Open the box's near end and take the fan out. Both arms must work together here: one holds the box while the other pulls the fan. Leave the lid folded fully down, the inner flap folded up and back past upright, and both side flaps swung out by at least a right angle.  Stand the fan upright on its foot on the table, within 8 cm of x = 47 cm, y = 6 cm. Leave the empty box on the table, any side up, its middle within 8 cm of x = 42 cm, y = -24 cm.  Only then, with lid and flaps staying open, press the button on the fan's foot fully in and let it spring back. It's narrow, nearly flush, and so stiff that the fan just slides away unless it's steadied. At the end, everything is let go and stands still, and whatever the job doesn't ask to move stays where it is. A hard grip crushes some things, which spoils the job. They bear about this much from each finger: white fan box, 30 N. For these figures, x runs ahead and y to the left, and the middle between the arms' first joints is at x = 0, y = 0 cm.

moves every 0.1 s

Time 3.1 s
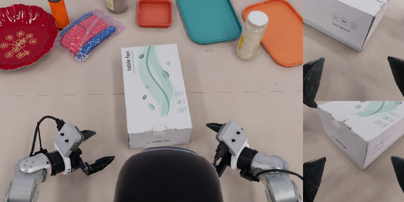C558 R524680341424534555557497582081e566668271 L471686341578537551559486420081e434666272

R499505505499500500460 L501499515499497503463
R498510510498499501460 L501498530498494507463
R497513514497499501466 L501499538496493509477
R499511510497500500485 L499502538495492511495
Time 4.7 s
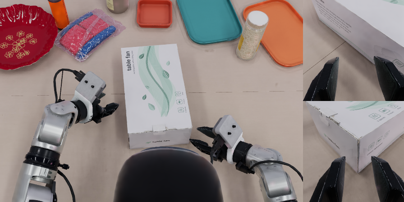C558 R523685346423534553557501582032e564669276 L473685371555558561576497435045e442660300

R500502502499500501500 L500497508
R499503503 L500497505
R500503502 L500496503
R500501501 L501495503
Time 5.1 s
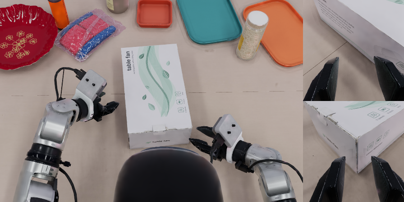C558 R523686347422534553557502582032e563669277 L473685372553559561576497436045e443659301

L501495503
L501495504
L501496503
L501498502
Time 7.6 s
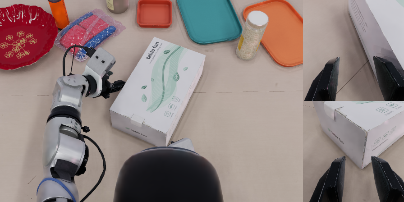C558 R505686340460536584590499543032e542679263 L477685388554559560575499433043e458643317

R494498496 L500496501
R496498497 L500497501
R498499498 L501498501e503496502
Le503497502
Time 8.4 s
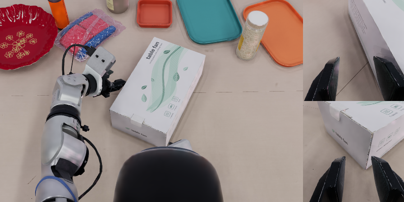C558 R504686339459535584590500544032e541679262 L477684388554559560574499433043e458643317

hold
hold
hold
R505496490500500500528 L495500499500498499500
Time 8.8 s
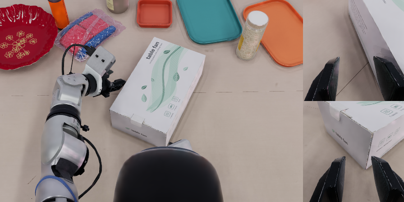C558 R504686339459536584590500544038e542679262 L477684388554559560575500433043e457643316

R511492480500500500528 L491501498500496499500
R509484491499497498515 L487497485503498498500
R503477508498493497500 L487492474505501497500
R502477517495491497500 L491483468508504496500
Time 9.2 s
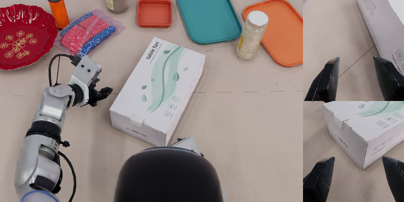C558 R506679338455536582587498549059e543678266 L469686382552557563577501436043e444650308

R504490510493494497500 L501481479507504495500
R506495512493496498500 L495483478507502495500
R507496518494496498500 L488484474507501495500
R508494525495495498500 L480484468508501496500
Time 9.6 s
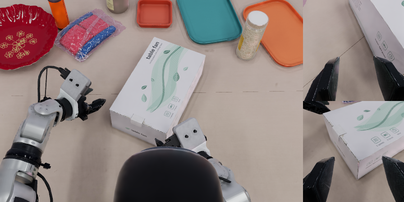C558 R506674342450540577584499555059e543677278 L465683373556553564575501434043e435653299

R508499518495496498500 L489483479508502496500
R511502523495497499500 L495484479510502495500
R513502531496497499500 L498488473511502495500
R513500533498498499500 L496489473510501496500
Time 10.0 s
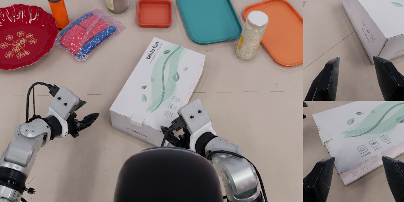C558 R510674352447546571580499560059e547673288 L462681361561544566573503432043e429655286

R512500532498498500500 L511490480512502495500
R512499532498498500500 L522496483513502495500
R514498536498498500500 L530503482514502495500
R511498525 L519502488510501498500
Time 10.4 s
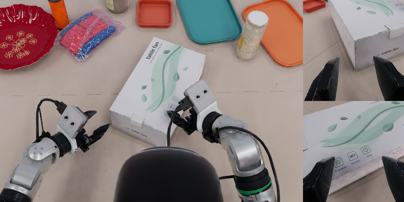C558 R513675362445549567577500563059e551668294 L470681355566530569571506430043e430660279

R507498513 L520504487509501498500
R503497505 L524507484509501498500
R503495504 L530511480510502497500
R503494504 L522507485508501499500
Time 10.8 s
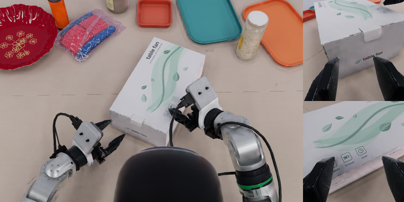C558 R514675363444549567577501564059e551667296 L480683350568520570570510429043e434665275

R503494504 L518507487507501499500
R503495504 L516508488506501499500
R503497503 L515508488505501499500
R501497502 L511509489503500500500
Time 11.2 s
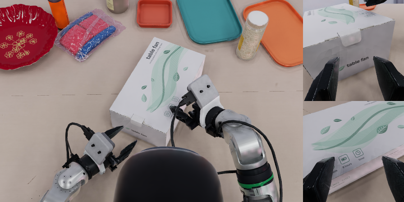C558 R515674364444548567577501563059e552666296 L486684346570512570569514429043e437668273

R500498501 L509508490503500499500
L507508491
L505508492501500500500
L505507492501500500500
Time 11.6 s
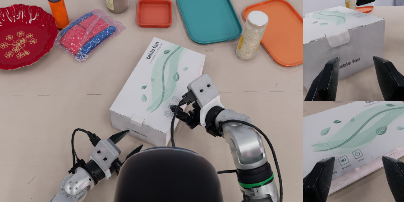C558 R515674364444548568577501563059e552666296 L489685344571509570568516429043e439670272

L505507492
L505507492501499499500
L503506494
L501506495
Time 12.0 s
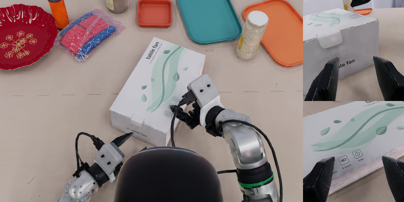C558 R515674364444548567577501563059e552666296 L491686343571506570568517429043e441670271

L499505496
L498505496
L498504496
L498505496
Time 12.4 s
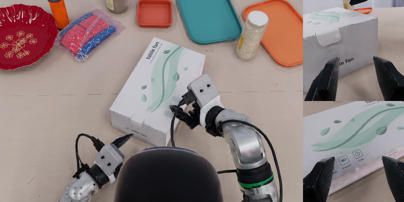C558 R515674364444548567577501563059e552666296 L491687343571507570568516429043e441671271

L499503497
hold
hold
hold
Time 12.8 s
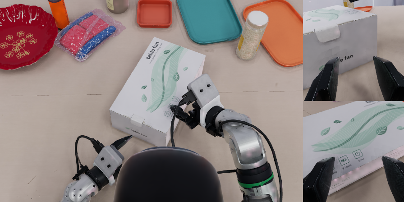C558 R515674364444548567577501563059e551666296 L491687342571508570569516429043e441671270

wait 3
R491505504 L501500503
R482510509 L501500506
R486514507 L502501508
R497517504 L501504508499501501500
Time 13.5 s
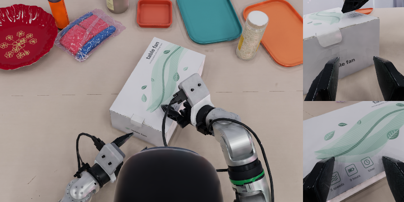C558 R510677366443548566577503564059e548667297 L492687344571506570569516429043e442671271

R502516501 L502504508
R501516500 L502504508
R501515499 L503502508
R502514497497500498500 L503500509
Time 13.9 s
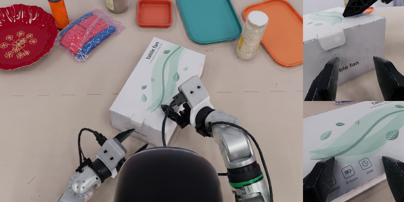C558 R509678367442544569577501564059e548668296 L492687347571507570568517429043e442671274

R503514496496500498500 L503495507
R503514496496500497500 L502492505
R503514496496501497500 L501487501
R503514496496501497500 L500482500
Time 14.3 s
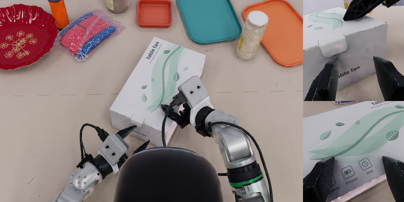C558 R509678367442544569577500564059e548668296 L493685347571509569568517428043e441671275

R503512496496501498500 L499481500501501507500
R503512495496500498500 L499482501500501514500
R503512495496500498500 L499489502499502520500
R503512496496501498500 L500493504499503521500
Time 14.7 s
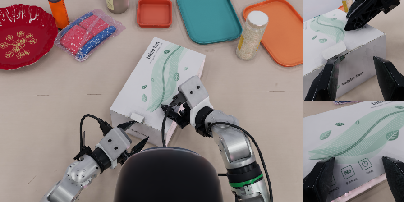C558 R509678367442544569577500564059e548668296 L493679348571520568562528427043e437667277

R503512496496501498500 L499497505499503521500
R503512496496501498500 L499500505498504521500
R503512496495501499500 L499501504498504522500
R503511496495501499500 L498502504498505522500
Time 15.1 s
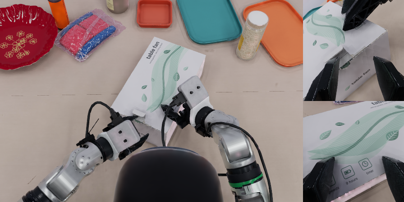C558 R509678367443544569577499564059e548668296 L493678349568537564549542424043e434662284

R503512496495501499500 L496503503498505521500
R503512496495501499500 L495503504497506521500
R503512496496501499500 L495503504497506521500
R503511496496501499500 L494502504498506521500
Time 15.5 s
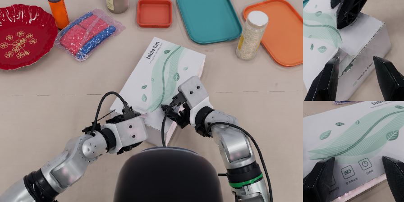C558 R509678367443544569577499564059e548668296 L493678350562554557530551419043e433657292

R503511496496500499500 L493506502498503514500
R503512496495500498500 L493509502499500508500
R503512496495501498500 L494510502500498503500
R503511496496501499500 L494511503
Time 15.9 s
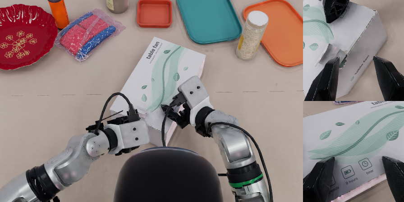C558 R509678367442544569577499564059e548668296 L493681349559560555523552418043e433655294

R503510496496501499500 L493506499
R503511496496501499500 L490505493
R503511496496501499500 L488505486
R503511496496501499500 L486506484
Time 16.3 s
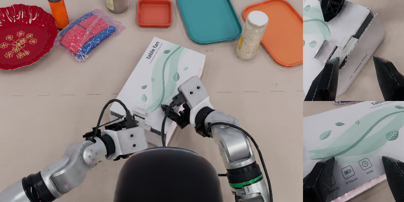C558 R509678367443544569577499564059e548668296 L491682346559557557524554420044e431655290

R503511496495500499500 L486506483
R503511496495500498500 L486506483
R502511496495500498500 L489498489
R503510496496501499500 L492491496
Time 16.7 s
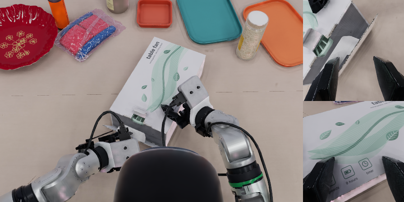C558 R509678367443544569577499564059e548668296 L488683340558560555524552418044e428654286

R503510496496501499500 L495488502
R503510496496501499500 L498491508
R503511496496501499500 L499494512
R503511496496501499500 L499497513
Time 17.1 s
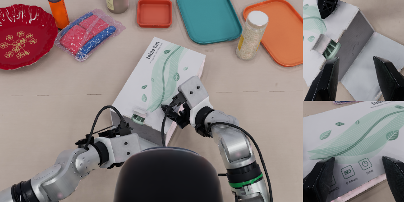C558 R509678367443544569577499564059e548668296 L489679341559559556524553419044e428653287

R503511496496500499500 L498500511
R503511496496500499500 L498500511
R503511496496500499500 L499499511
R503510496496501499500 L499499511
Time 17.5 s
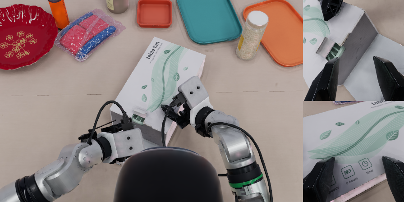C558 R509678367442544569577499564059e548668296 L490679344558559555524553418044e430653290

R502510496496501499500 L498499508
R503511496496501499500 L496499506
R503511496495501499500 L496499505
R503511496495500499500 L496499505
R503511496495500499500 L496499505
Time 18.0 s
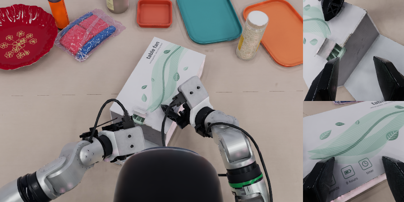C558 R509678367443544569577499564059e548668296 L490679344558560555524552418044e430653291

R502510496496500499500 L496499505
R502510496496501499500 L497498504
R502510496496501499500 L498498503
R503510496496501499500 L498499502
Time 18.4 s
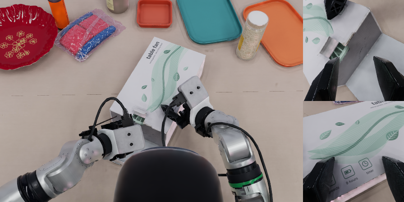C558 R509678367443544569577499564059e548668296 L490679345557560556524553418044e430653291

R503511496496500499500
R503511496496500499500
R503511496496500499500
R502510496496501499500
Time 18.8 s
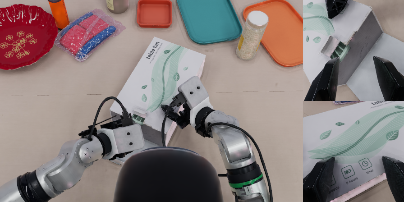C558 R509678367443544569577499564059e548668295 L489679345557560556524553419044e430653291

R502510496496501499500 L499508492496496496500
R503510496496501499500 L498516485492492491500
R503511496495500499500 L499519480490489488500
R503511496495500499500 L500517480490489487500
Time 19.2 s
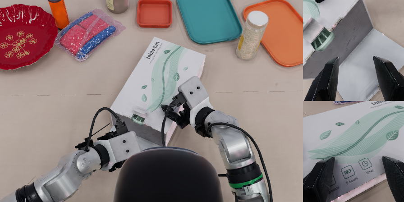C558 R509678367443544569577499564059e548668295 L488684341557561556535543417044e430657286

R503511496495500499500 L500517480490489488500
R502510496496500499500 L500519479490489488500
R502510496496501499500 L501519479490489487500
R502510496496501499500 L501518479490489487500
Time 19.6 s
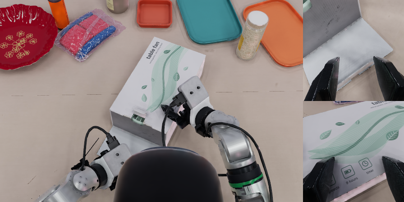C558 R510678367442544569577499564059e548668296 L487692334557561555552526419044e431661276

R503511496496501499500 L502515487494493491500
R503511496495500499500 L502514493498497496500
R503511496495500499500 L501510490497497495500
R502511496496500499500 L498508482493494492500
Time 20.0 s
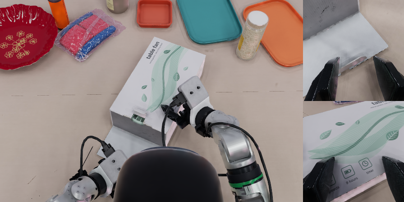C558 R510678367442544569577499564059e548668296 L486696330558558558561516423044e432663270

R502510496496501499500 L496507477489492490500
R503510496496501499500 L496507475487491490500
R503510496496501499500 L504479497501498491500
R503511496496501499500 L508460514511504495500
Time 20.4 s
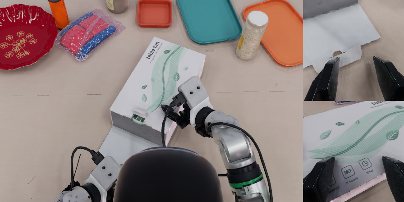C558 R509678367443544569577499564059e548668296 L484694327558557558568506427044e432663264

R503511496495501499500 L512458525517507493500
R503511496495500499500 L515467527517507490500
R503511496495500499500 L515475530518506487500
R502510496496500499500 L514477532519505487500
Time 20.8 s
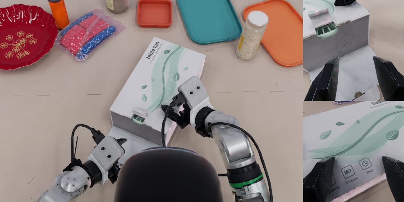C558 R510678367443544569577499564059e548668296 L488681339568535564564514424044e433664270

R502510496496501499500 L510488518511504492500
R502510496496501499500 L506496505504502497500
R502510496496501499500 L504501497
R503511496496500499500 L504501496
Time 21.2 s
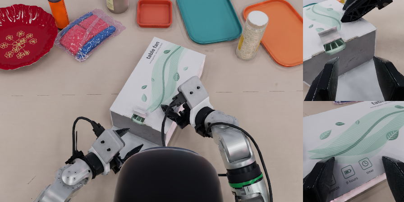C558 R509678367443544569577499564059e548668296 L490679342571527565564516424044e435666272

R503511496496500499500 L504501497
R503511497496500499500 L504501497
R502510497496501499500 L504501497
R502510496496501499500 L503500498
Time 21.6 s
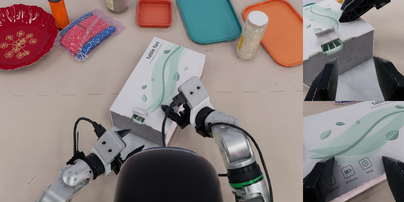C558 R510678367442544569576499564059e548668295 L490679342571527565563516424044e435666272

R502510497496501499500 L502500499
R502510496496500499500
R503511496496501499500
R502510496496501499500
R502510497496501499500
R503511496495501499500
R503511496495500499500 L502502504
R502510496496500499500 L504504509
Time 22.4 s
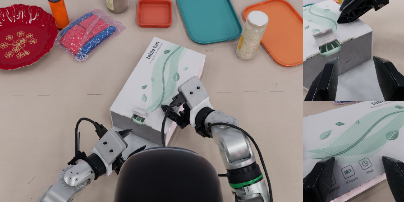C558 R510678367443544569577499564059e548668295 L491679341572527564563516424044e435666272

R502510496496500499500 L505506513
R502510496496501499500 L505508514
R502510496496501499500 L505506512
R503510497496501499500 L504504510
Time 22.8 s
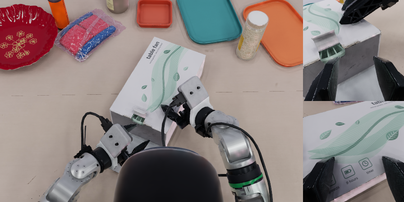C558 R509678367443544569577499564059e548668295 L494681346571527565563516424044e438668277

R503511497495500499500 L504503508
R503511496496500499500 L504502509
R502510496496500499500 L505502505
R502510497496501499500 L506502501
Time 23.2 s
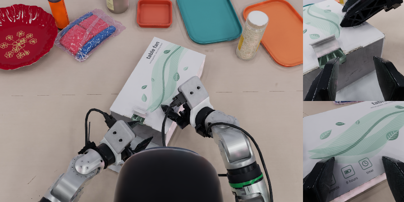C558 R510678367442544569576499564059e548668295 L495681348571527565563516424044e439669279

R502510496496501499500 L507502498
R502510496496501499500 L509502496
R502510496496501499500 L506502495
R503511496495501499500 L502501494
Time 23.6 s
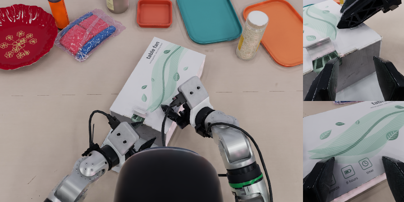C558 R510678367443544569577499564059e548668295 L497682348570526566564516425044e440669279

R503511496495500499500 L500501492
R503511496495500499500 L499501492
R502510496496500499500 L494500495
R502510497496501499500 L490500497
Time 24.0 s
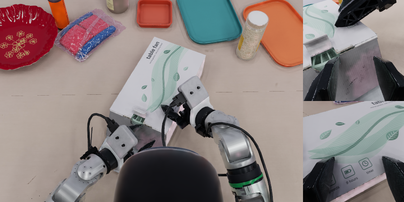C558 R510678367442544569577499564059e549668295 L496682345571527565563516424044e439669277

R507501486497501500517 L485497493
R512491475499502501517 L482492489
R513490476499503501509 L486491489
R517496478505502505500 L487492487501501502500
